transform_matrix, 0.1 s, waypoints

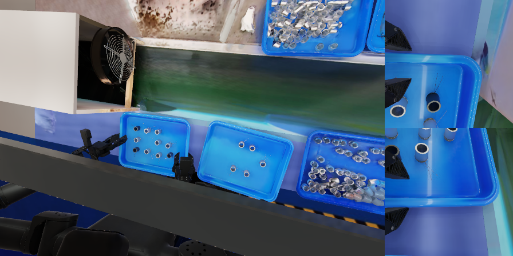R 167 -37 35, 37 30 -88, -7 -94 -34, 43. L 235 313 32, 32 -31 -89, -6 -95 31, 44. Camera 453 -329 977, -15 26 -95, 2 -96 -27
right matrix: 0.927 -0.069 0.369 0.167 -0.187 -0.937 0.296 -0.037 0.325 -0.343 -0.881 0.035; gripper: 0.043
left matrix: 0.944 -0.059 0.324 0.235 0.048 -0.949 -0.313 0.313 0.326 0.311 -0.893 0.032; gripper: 0.044

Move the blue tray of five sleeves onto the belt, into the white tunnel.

right matrix: 0.929 -0.063 0.365 0.161 -0.178 -0.939 0.293 -0.065 0.324 -0.337 -0.884 0.071; gripper: 0.045
left matrix: 0.945 -0.066 0.320 0.233 0.037 -0.952 -0.305 0.307 0.325 0.300 -0.897 0.069; gripper: 0.045
